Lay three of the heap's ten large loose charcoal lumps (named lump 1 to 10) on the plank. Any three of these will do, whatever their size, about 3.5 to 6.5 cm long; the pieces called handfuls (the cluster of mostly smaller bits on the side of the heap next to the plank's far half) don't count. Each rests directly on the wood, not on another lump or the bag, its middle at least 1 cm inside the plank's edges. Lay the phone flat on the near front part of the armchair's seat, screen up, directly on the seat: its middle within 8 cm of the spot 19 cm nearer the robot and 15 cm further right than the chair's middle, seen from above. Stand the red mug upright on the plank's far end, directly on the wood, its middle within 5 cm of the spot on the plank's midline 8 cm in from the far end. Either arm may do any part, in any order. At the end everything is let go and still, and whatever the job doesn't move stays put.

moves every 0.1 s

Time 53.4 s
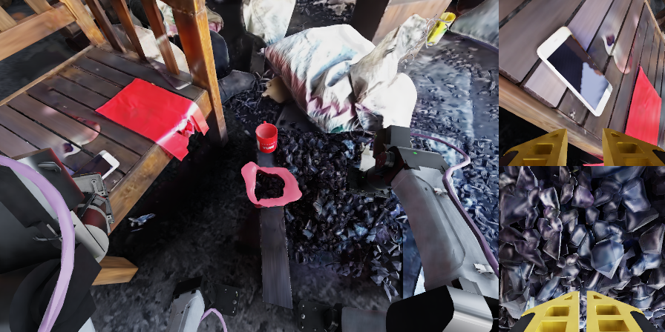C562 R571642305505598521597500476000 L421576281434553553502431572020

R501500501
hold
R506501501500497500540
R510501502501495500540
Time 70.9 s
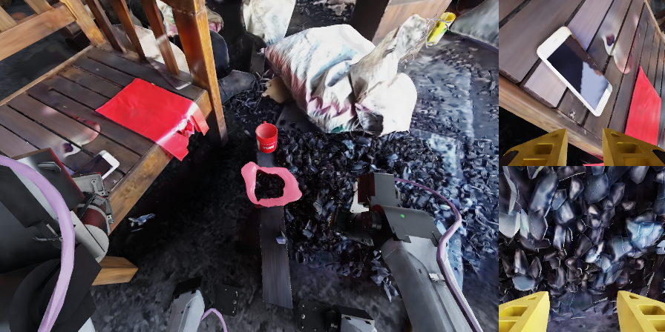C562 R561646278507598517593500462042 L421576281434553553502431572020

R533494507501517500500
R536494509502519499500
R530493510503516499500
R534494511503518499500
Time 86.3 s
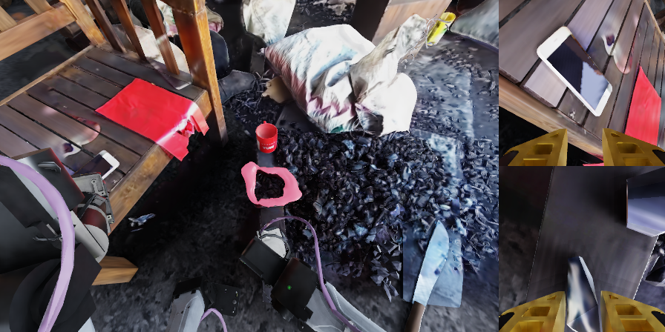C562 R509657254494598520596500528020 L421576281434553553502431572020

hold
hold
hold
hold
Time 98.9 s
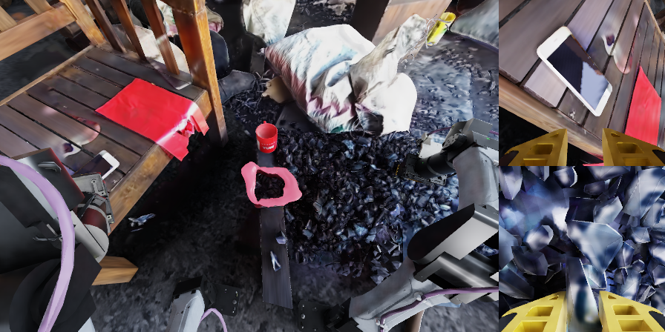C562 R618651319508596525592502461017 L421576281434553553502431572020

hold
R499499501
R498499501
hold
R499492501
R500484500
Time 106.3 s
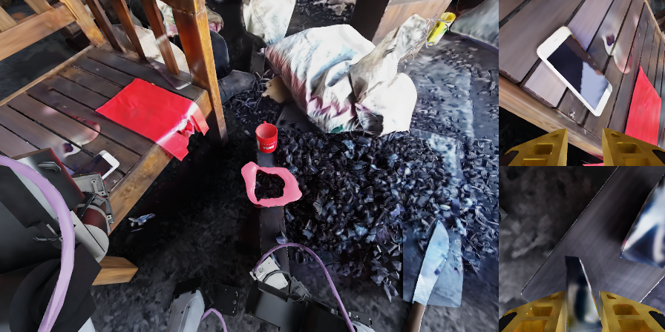C562 R508655240480596521577502564017 L421576281434553553502431572020

R501500502
R501501501
hold
hold
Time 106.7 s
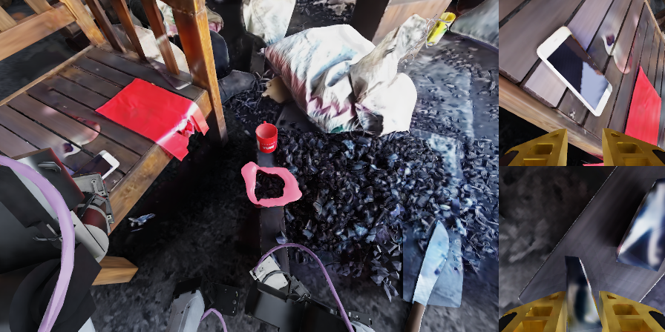C562 R508656240480595523578501563017 L421576281434553553502431572020

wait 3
R501503499
R501506499
R500507499
R499504500
R497501500
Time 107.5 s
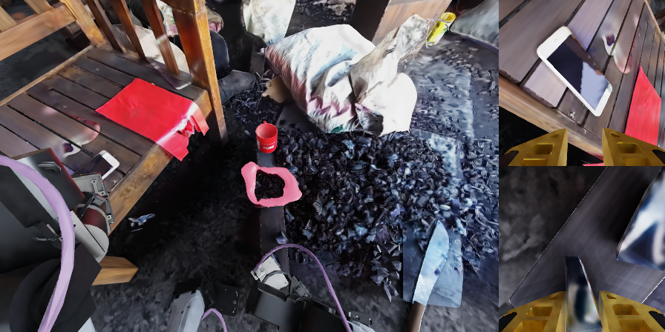C562 R509658240482596522578500563017 L421576281434553553502431572020

R497499500
R498499500
hold
hold
R498500500499499501520
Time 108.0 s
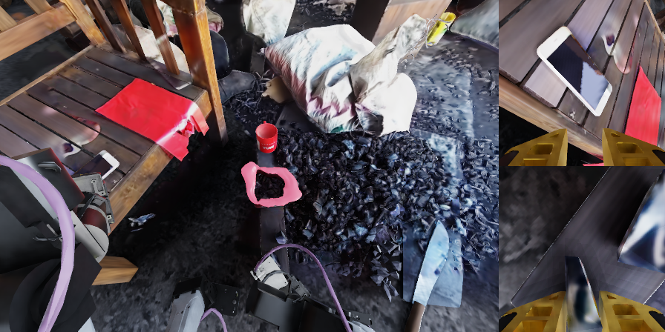C562 R509658240481596522578501563021 L421576281434553553502431572020

R499500500499499501520
R499500500499499501512
hold
hold
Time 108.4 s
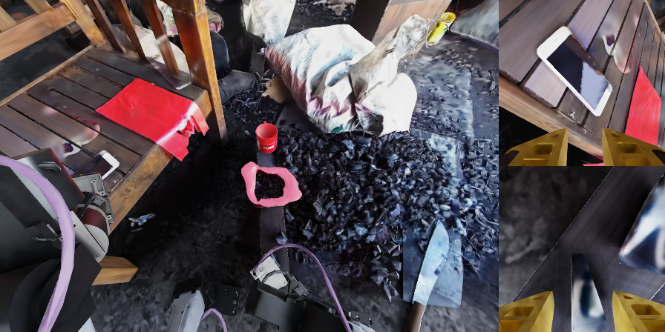C562 R508657240480595522578501563036 L421576281434553553502431572020

hold
R501490499
R502479500
R510470502502504500500
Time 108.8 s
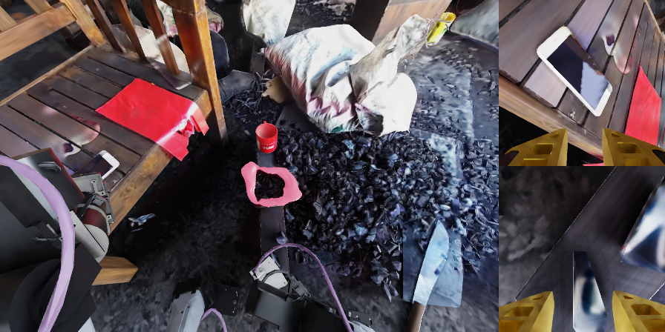C562 R508656240480596521577502563036 L421576281434553553502431572020

R517463505503508501500
R531464508505514501500
R543467510506519500500
R550469511506522499500
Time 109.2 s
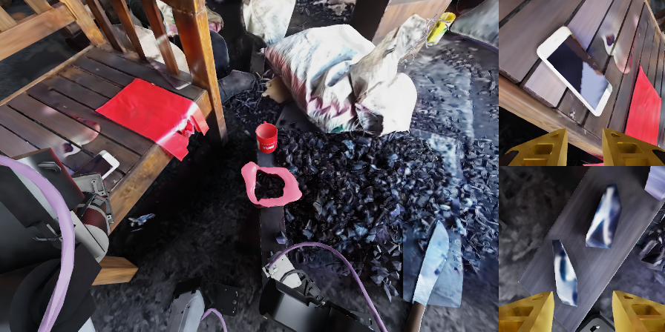C562 R515646242477593528584504554036 L421576281434553553502431572020

R552469511507523498500
R552469512507523498500
R551469511507522498500
R538478506505515497500
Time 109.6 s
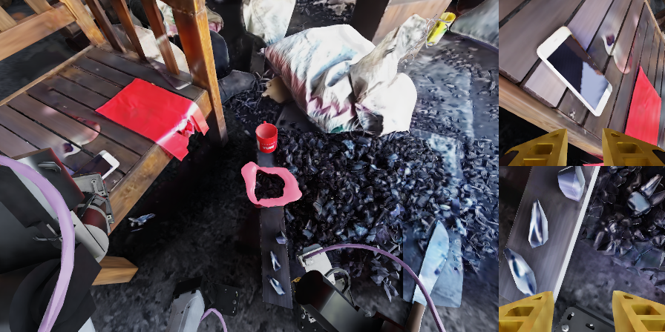C562 R529638247483590539595505530036 L421576281434553553502431572020

R523486500503506496500
R510493497501499496500
R507493498501499497500
R506492499502500498500
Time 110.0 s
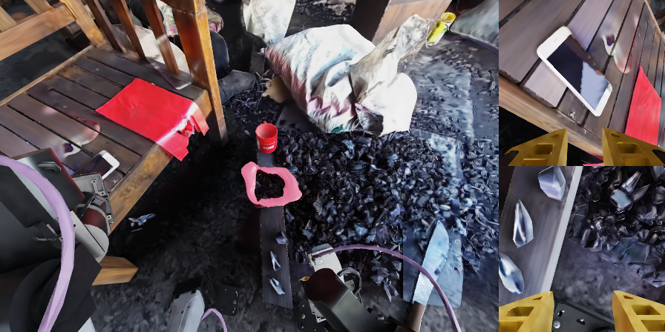C562 R532637247486591539596503528036 L421576281434553553502431572020

R505492499
R504493500
R504495501
R502497501
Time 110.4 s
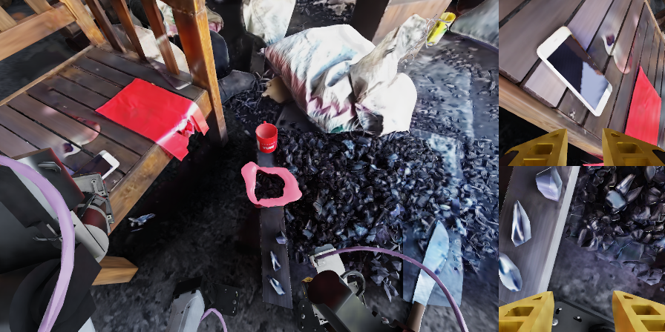C562 R533636246487590541596501528036 L421576281434553553502431572020

hold
hold
hold
hold
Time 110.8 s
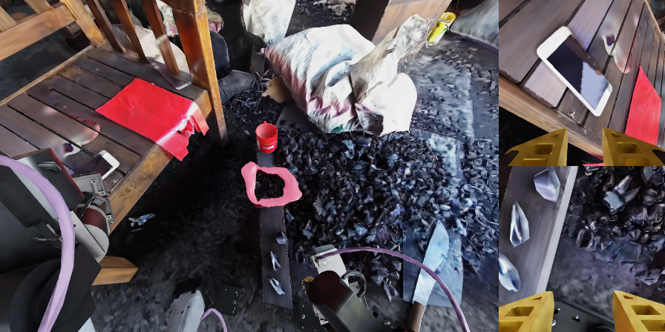C562 R533635247487590541596501528036 L421576281434553553502431572020

hold
hold
hold
hold
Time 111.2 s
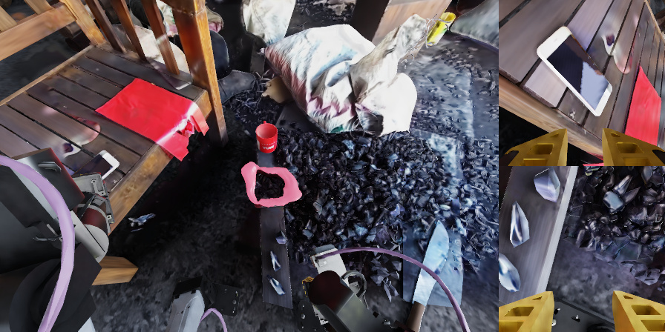C562 R533635247487590541596501528036 L421576281434553553502431572020

hold
hold
hold
hold
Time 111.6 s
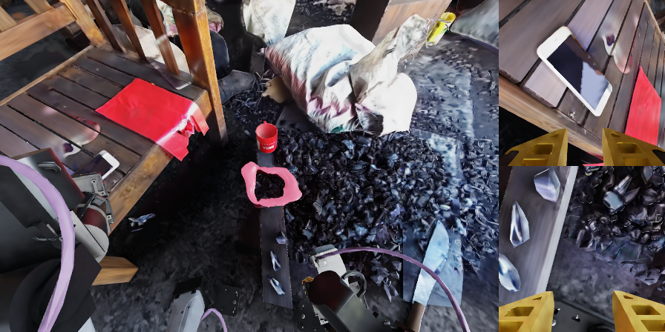C562 R533635247487590541596501528036 L421576281434553553502431572020

hold
hold
hold
hold
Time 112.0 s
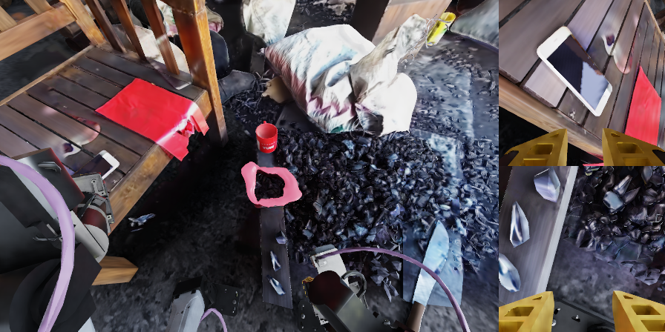C562 R533635247487590541596501528036 L421576281434553553502431572020

done
